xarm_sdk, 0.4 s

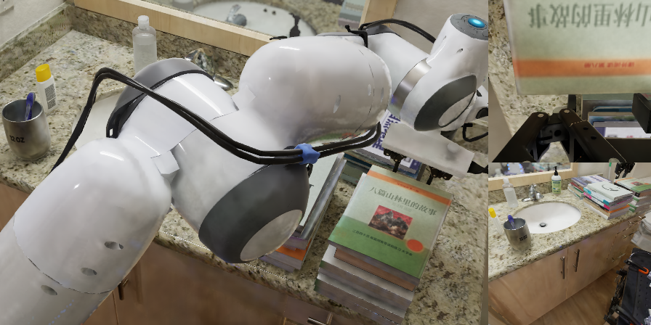R 651 410 130, 7 12 -99, -82 57 1, 60. Camera 210 -266 813, 13 72 -68, 99 -10 8
arm.set_servo_cartesian([651.0, 410.5, 130.3, 179.6, 8.0, -125.1])
arm.set_gripper_position(581)

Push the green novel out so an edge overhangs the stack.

arm.set_servo_cartesian([621.4, 365.8, 136.1, 180.0, 7.7, -125.2])
arm.set_gripper_position(580)
